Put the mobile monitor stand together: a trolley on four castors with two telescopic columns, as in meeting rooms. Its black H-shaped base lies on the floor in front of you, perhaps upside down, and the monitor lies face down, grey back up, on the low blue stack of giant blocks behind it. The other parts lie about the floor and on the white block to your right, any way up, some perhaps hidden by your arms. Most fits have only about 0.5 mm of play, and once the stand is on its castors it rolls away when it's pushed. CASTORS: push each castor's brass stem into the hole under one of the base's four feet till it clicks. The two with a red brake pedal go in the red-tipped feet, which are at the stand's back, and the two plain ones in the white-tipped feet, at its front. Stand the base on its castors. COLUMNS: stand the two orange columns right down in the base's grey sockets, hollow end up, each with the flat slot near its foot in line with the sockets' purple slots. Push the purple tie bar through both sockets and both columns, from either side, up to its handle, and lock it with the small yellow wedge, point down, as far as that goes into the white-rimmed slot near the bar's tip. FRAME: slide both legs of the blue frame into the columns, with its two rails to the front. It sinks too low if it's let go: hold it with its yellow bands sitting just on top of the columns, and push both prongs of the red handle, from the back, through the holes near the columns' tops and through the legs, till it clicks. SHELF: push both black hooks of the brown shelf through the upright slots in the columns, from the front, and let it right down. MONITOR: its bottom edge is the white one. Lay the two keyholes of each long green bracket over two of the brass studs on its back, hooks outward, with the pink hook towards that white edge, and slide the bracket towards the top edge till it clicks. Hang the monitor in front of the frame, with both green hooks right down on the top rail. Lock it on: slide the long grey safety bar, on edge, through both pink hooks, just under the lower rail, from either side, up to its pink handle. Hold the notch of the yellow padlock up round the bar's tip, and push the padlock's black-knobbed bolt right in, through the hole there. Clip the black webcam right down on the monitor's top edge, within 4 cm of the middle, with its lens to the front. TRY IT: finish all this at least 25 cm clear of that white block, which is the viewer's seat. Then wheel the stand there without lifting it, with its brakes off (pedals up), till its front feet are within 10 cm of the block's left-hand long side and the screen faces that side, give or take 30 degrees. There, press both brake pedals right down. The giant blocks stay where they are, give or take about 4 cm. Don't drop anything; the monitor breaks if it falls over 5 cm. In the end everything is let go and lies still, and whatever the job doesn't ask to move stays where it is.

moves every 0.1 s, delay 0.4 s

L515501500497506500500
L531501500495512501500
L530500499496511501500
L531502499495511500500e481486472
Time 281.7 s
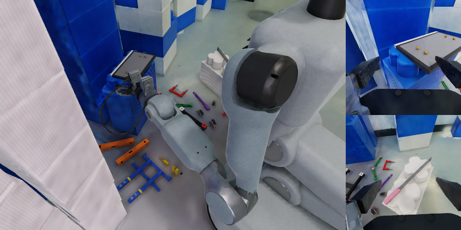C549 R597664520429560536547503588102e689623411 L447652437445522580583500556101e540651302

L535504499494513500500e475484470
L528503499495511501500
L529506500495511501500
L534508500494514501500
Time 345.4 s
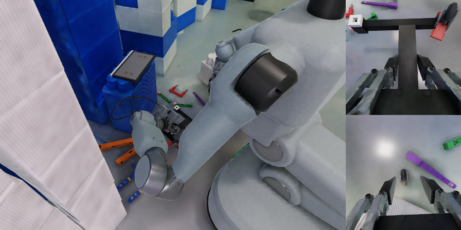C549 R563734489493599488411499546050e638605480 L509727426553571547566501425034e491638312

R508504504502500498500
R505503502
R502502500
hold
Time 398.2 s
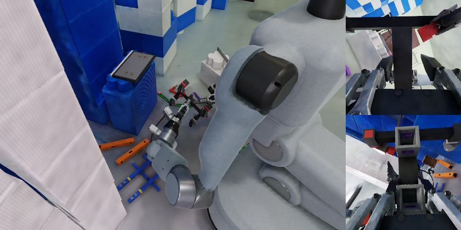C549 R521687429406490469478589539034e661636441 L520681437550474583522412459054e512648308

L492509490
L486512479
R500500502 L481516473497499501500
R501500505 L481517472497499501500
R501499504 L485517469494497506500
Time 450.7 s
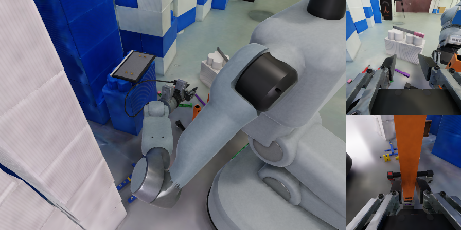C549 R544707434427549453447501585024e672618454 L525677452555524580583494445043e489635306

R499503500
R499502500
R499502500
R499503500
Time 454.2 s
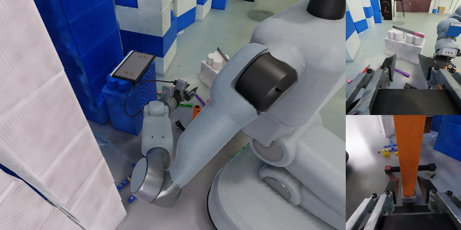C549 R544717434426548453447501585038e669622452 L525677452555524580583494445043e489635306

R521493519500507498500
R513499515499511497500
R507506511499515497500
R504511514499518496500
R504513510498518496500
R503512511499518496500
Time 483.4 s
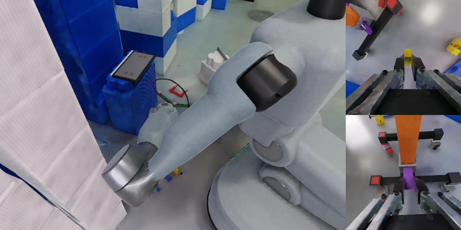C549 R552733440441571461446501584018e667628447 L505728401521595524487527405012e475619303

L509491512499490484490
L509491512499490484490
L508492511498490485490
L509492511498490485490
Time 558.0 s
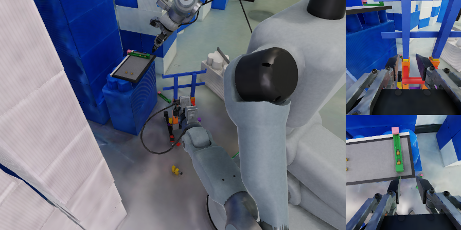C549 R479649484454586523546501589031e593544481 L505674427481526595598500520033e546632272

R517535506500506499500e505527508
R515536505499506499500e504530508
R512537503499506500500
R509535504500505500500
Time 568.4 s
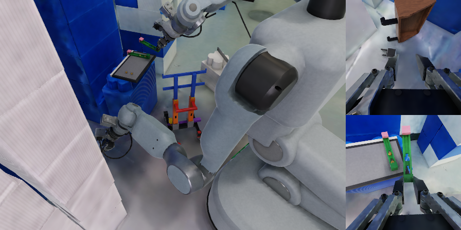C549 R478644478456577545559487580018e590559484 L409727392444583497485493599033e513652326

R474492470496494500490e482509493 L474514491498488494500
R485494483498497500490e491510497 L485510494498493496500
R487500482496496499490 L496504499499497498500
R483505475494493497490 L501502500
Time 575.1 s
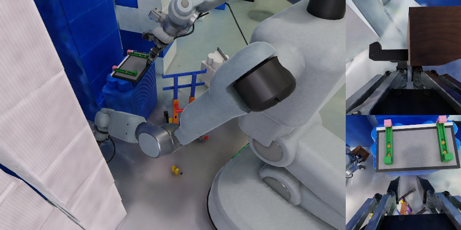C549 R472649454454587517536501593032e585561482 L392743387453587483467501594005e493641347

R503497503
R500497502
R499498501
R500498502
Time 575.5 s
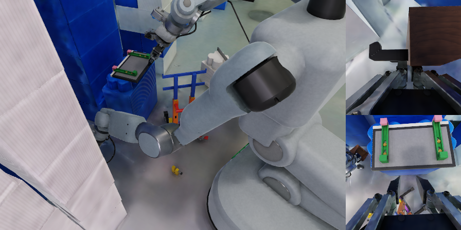C549 R474649456454587517536501593032e587559482 L392743387453587483467501594005e493642347

R500498502
R499498502
R499498501
R499498501
R499498501
R499498501
R499498501
R500498501
R500498501
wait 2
R504494487498500502500 L501488500
R508489473496500504500 L502477500501500499495
R509489469496499504500 L499473502
R510490469496499504500 L505471503505500500495
R511489467495500504500 L516471506508500498495
R510490468495499504500 L515472504508500499495
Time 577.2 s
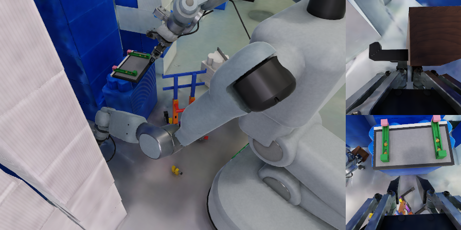C549 R475646452451586515537504593032e589558483 L393740387455587482467502594005e494643345

R509491470495499504500e506509503 L515471506509500499495
R510491471495499504500e505512503 L520472506510500497495
R510491468495499504500 L521471506511500497495
R507495479497500502500 L512481504507500499495
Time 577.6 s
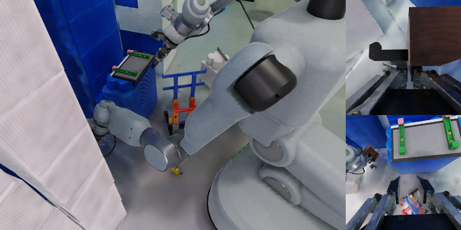C549 R478641440446583510536512593032e592559484 L398730389457590490466495594005e499646337

R507495479497499502500 L513481504506500499495
R508492474496499503500 L521477506509500497495
R510490468495499503500 L523471508511500498495e512503478
R507495480497500502500e499510501 L512481503507500499495e503499481
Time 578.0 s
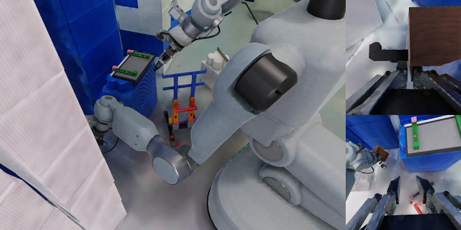C549 R482638430441581506535519592032e593561485 L406720391460592501466484593005e505649329

R503499491e499509501 L511481501505500499495
R501501496 L520477505508500498495
L523471507511500498495
L513481503507500499495e502498482
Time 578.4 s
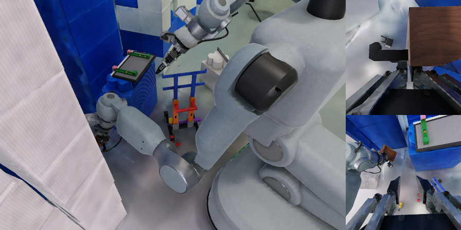C549 R484635421438578502534525591032e593562485 L414712394465593512465475590005e510651324

R501501498 L512481503506500499495e499496480
R501501498 L519477504508500498495
L524472506510500497495
L513481502506499499495
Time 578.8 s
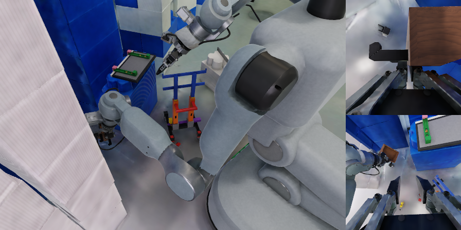C549 R484635420438578502534525591032e593564485 L422704396468592523463466587005e514652319

L512481503507499499495e501496482
L520477506509500497495e502494477
L522472504509501498495
L513482503506500499495
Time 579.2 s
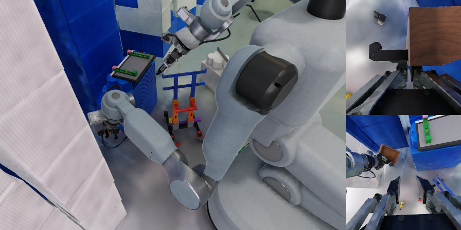C549 R484635420438578501534525591032e593564485 L430696398472590532462459583005e516651313

L513482502506499499495e502494482
L520477505509499497495e502492476
L523472505510501498495
L514482502506500499495
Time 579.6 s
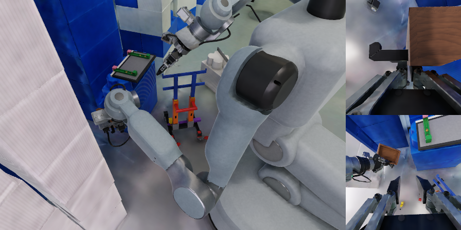C549 R484635420438578501534525591032e593564485 L438688401475587543460451577005e519650306

L513482503506500499495e501492482
L520477506509500497495e502490477
L524473505509500497495
L514483502506500499495
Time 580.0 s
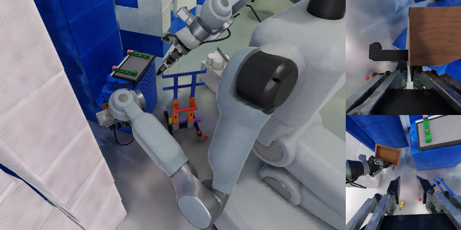C549 R484635420438578501534525591032e593564485 L446680403479583552458444571005e521648300

L514482503506500499495e505493484
L520477505509500497495e507491481
L523472505510500498495
L513483502506499499495
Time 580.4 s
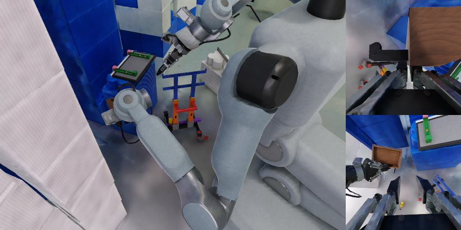C549 R484635420438578501534525591032e593564485 L454671405482577561455438564005e524646294

L515482504506500498495
L520476506509500497495e512494488
L522474506510500498495e515494486
L514484501505500499495
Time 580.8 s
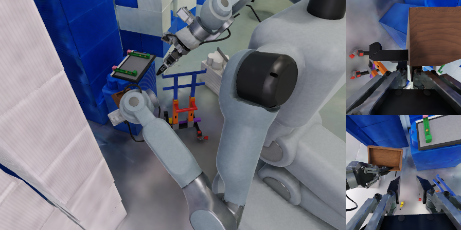C549 R484635420438578501534525591032e593564485 L461663407485570570452433557005e528644289

L512486502505500499495
L512485503505499499495
L512486503505500499495
L509487503505500499495
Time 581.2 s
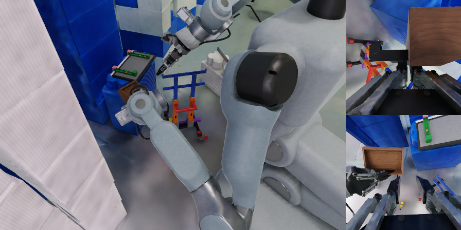C549 R484635420438578501534525591032e593564485 L469655409488563577450429550005e533643287

L506491501503500499495
L506492501502500500495
L505493501502500500495
L505493501503500500495
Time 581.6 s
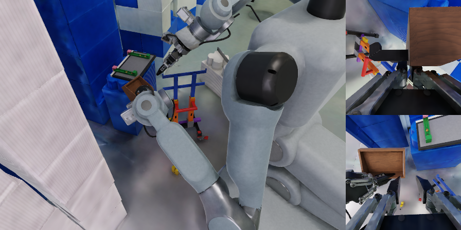C549 R484635420438578501534525591032e593564485 L474650411489557581448427544005e537643286

L504493501503500500495
L505493501502500499495
L503495501
L500497500
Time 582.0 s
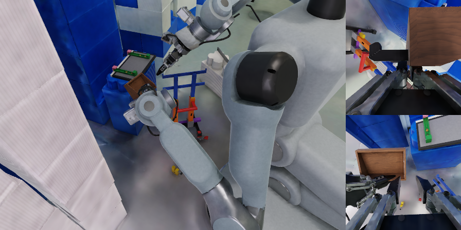C549 R484635420438578501534525591032e593564485 L476648411490555583447426542005e540643286

L499498500
L499498500
L499498500
hold
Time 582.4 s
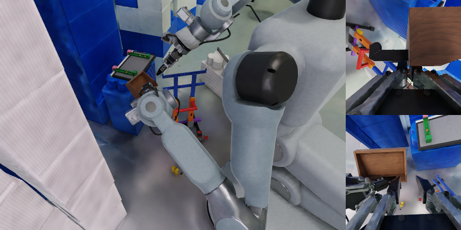C549 R484635420438578501534525591032e593564485 L477647412490554584446426541005e541643286

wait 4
R493510498500500503500
R488518497499500505500
R493522496499499503500
R493517499
R492513499500500501500
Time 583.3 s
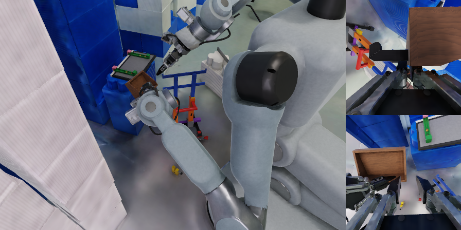C549 R483635420436577502533526591032e593566485 L477646412490553584446426541005e541643286

R491511500e495513498
R495509501e498511499
R496507501
R495505501
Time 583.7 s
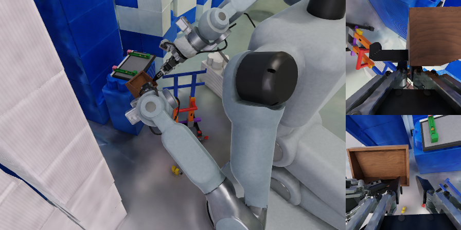C549 R479642418433574500531528591032e591570485 L477646412490553584446426541005e541643286

R494506501
R494507501
R495507502
R497505501
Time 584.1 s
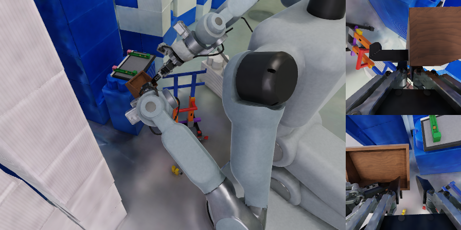C549 R477645418433574500531528591032e589573484 L477646412490553584446426541005e541643286

R499502501500500500468
R499501501500500500468
R500501501500500500479
hold
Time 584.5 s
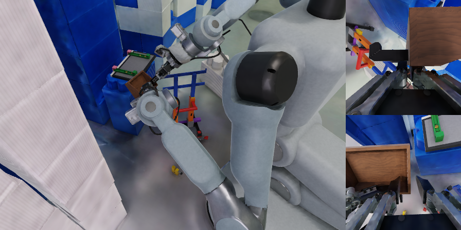C549 R476647418433574501531528591032e588574483 L477646412490553584446426541005e541643286

hold
hold
hold
hold
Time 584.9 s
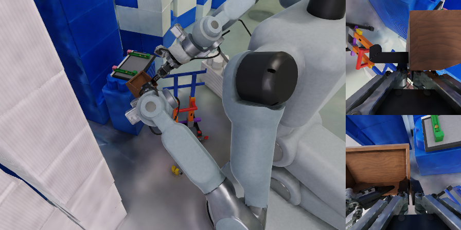C549 R475647419433574500531528591005e588575483 L477646412490553584446426541005e541643286

hold
hold
L500500500500500500521
L500500500500500500520
L500500500500500500517
L500500500500500500505
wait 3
L502494489
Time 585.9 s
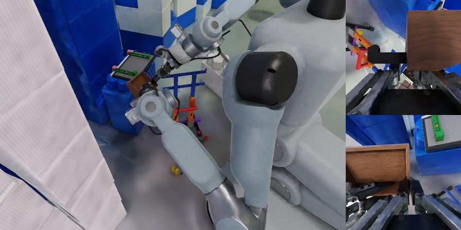C549 R476647418433574500531528591005e588575483 L477646412490553584446426541024e541643286

L503487479
L502485473
L502484472
L501491482
L499498493
hold
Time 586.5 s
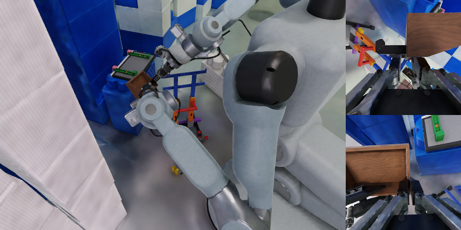C549 R476647418433574500531528591005e588575483 L478642405491553584446426540024e543641283

hold
R496497513499504501496e504502501
R488490547498513502496e515507505
R484482596497525502496e530513509
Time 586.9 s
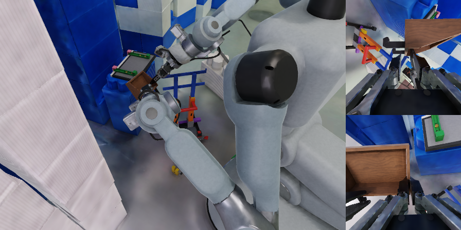C549 R476647418433574500531528591005e589575484 L478639401490553584446426540024e545639281

R492477642495536503496e544518511
R515477677493544503496e556520511
R518488613495528501496e536513506
R540491620494530501496e539512503
R576493652491541501496e553515501
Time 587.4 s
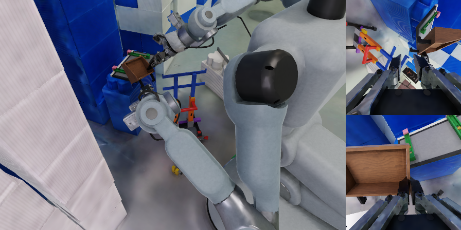C549 R471640453434572519557532576005e598579486 L478640401490553584446426541024e546639281

R566495626495533500496e542509500
R578497604493529500496e539507497
R607499608491534500496e546508494
R590498591495528500496e538503495
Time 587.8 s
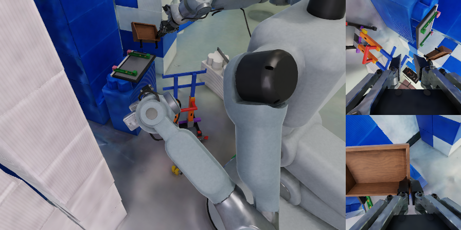C549 R490635513450575544586538534005e616584488 L478640401490553584446426541024e546639281

R577500560495522501496e529502495
R576501548494520501496e526503494
R577499549496519500496e526501494
R528501517498507501496e509501498
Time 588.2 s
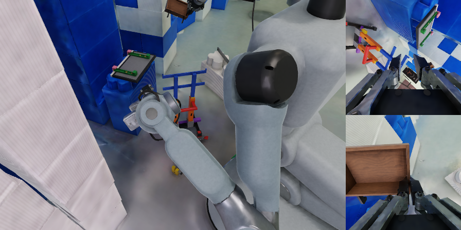C549 R527633554471579554592539492005e634586487 L478640401490553584446426541024e546639281

R500503500
R498502498
R498501498
R498501498
